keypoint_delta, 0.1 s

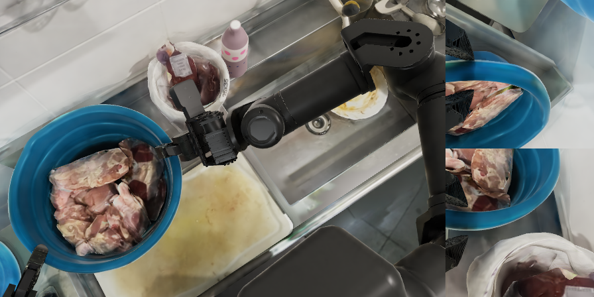R -128 958 281, -49 85 21, 79 33 52, 41. L -407 957 27, -1 67 75, 44 -67 60, 42. Camera 1357, 0 96 27, 100 0 0

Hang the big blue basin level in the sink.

R499502499531513521466486477 L499501503481527476519471526
